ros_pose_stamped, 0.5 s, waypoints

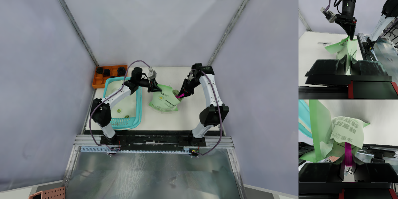R 274 -203 247, 5 44 -90, -32 -84 -43, 20. L 307 -60 280, -11 -99 -13, -98 8 15, 10. Camera -162 -7 970, 49 3 -87, 2 -100 -3
right_pose: {position: {x: 0.2742, y: -0.2034, z: 0.2469}, orientation: {x: -0.960, y: 0.166, z: 0.012, w: 0.227}}
right_gripper: {position: 0.0201}
left_pose: {position: {x: 0.3067, y: -0.0604, z: 0.2796}, orientation: {x: 0.545, y: -0.520, z: 0.401, w: 0.522}}
left_gripper: {position: 0.0100}

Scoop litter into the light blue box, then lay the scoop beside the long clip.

right_pose: {position: {x: 0.2657, y: -0.1905, z: 0.2383}, orientation: {x: -0.916, y: 0.281, z: 0.076, w: 0.277}}
right_gripper: {position: 0.0000}
left_pose: {position: {x: 0.3095, y: -0.0655, z: 0.2778}, orientation: {x: 0.545, y: -0.525, z: 0.408, w: 0.510}}
left_gripper: {position: 0.0004}
